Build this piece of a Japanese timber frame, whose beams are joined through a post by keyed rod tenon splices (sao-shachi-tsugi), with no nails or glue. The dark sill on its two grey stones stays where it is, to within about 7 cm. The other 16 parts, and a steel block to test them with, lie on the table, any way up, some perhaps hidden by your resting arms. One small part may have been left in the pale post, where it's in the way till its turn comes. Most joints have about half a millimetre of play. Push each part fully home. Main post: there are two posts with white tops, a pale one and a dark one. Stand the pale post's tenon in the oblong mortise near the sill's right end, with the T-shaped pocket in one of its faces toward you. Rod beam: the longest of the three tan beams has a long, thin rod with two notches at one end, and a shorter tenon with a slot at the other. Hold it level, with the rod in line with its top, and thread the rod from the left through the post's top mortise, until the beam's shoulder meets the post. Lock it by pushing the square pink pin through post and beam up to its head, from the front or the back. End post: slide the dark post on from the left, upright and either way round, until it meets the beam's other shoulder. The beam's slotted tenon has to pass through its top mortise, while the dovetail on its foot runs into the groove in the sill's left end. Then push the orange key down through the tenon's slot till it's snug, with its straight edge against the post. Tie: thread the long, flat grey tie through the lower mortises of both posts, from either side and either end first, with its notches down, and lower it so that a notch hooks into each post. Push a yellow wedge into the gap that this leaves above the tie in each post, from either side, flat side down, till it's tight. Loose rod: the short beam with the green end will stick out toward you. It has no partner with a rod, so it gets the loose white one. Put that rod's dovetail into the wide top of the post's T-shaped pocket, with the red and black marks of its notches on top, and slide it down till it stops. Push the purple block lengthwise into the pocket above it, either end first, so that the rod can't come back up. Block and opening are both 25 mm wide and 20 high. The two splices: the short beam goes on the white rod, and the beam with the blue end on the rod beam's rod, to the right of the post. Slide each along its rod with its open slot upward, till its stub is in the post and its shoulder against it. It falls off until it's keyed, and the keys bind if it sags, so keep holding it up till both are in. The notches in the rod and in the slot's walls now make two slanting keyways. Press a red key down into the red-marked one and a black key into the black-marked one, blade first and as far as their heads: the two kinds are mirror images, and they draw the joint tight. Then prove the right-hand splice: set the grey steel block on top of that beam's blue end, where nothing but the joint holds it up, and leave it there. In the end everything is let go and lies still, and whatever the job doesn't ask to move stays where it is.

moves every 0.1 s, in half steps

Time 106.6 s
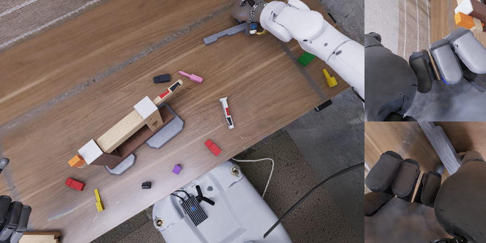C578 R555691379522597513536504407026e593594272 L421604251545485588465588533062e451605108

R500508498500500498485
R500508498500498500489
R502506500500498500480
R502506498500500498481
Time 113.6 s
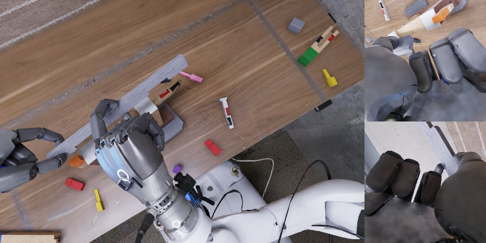C578 R472603278476546586535586464022e586633232 L445607260574568499452554570010e429576141

L500500500500500500493
L500500500500500500493
L500500500500500500493
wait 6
R500500500500500500527
R500500500500500500527
R500500500500500500521
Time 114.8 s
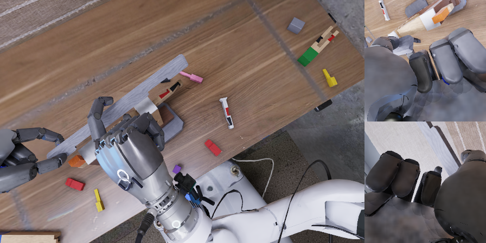C578 R472603278476546586535586464042e586633232 L445607260574568499452554569010e429576141

hold
hold
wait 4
R529488500
R555478501
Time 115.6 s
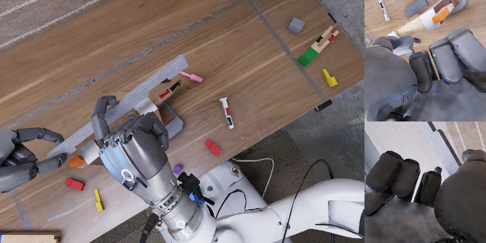C578 R475602278476546586535586464043e589633232 L445607260574568499452554569010e429576141

R560486494490492502500
R550502485482484504500e575504497
R530528477475472505500e584498499
R512550471466464505500
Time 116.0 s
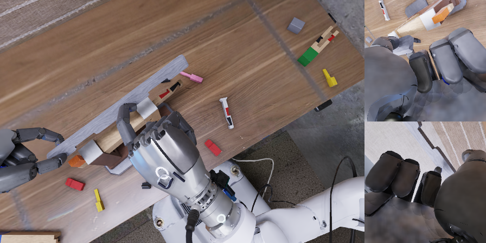C578 R482606274463558573541580457043e604632234 L445607260574568499452554569010e429576141

R506562470462458506500
R503562467459456509500
R508564470461458508500
R506564470461456508500
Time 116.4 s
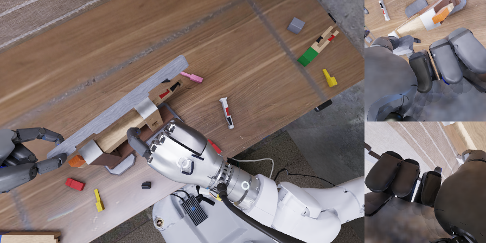C578 R482622266441573535553567449043e623622241 L445607260574568499452554569010e429576141

R505566474460456506500
R503568477460456506500
R502570481462456506500
R503574483462456506500
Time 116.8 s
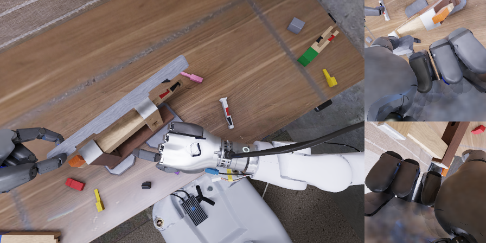C578 R482636257433574490567554450043e632610249 L445607260574568499452554569010e429576141

R503578483460456506500
R501584484460456504500
R500586480462458502500
R500582482462460502500
